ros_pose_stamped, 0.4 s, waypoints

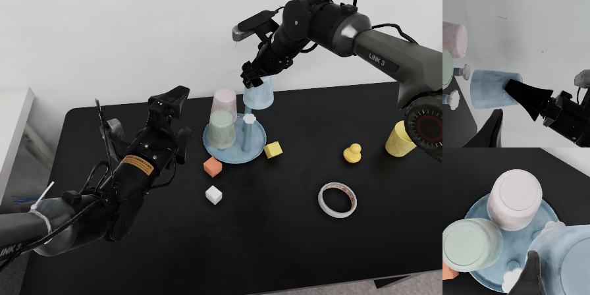R 512 -115 230, 42 17 -89, 49 -87 7, 60. L 370 62 286, 85 -52 -9, 8 -5 100, 93. Camera 17 43 670, 57 -8 -82, -14 -99 0
right_pose: {position: {x: 0.5122, y: -0.1147, z: 0.2299}, orientation: {x: -0.938, y: -0.254, z: -0.234, w: 0.027}}
right_gripper: {position: 0.0597}
left_pose: {position: {x: 0.3699, y: 0.0621, z: 0.2862}, orientation: {x: 0.645, y: 0.363, z: 0.330, w: 0.586}}
left_gripper: {position: 0.0932}

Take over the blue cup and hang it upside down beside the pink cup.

right_pose: {position: {x: 0.5371, y: -0.1054, z: 0.1682}, orientation: {x: -0.942, y: -0.236, z: -0.236, w: 0.027}}
right_gripper: {position: 0.0490}
left_pose: {position: {x: 0.3698, y: 0.0621, z: 0.2861}, orientation: {x: 0.645, y: 0.363, z: 0.330, w: 0.586}}
left_gripper: {position: 0.0941}
